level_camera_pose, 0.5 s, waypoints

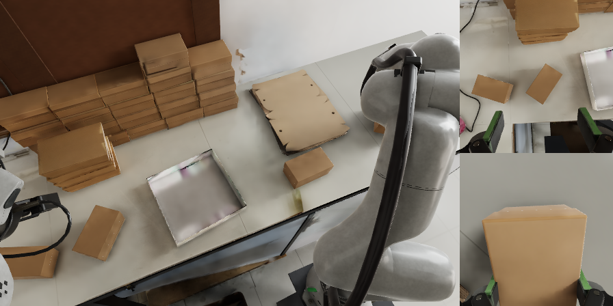R 612 911 707, -1 100 1, 96 1 -26, 79. L -400 573 201, -19 89 43, 93 2 36, 86. Camera 975, 0 86 50, 100 0 0
R653728427499600501596501474079 L400643300481589543593502536086

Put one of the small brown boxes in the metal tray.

R653725425500600499596500473079
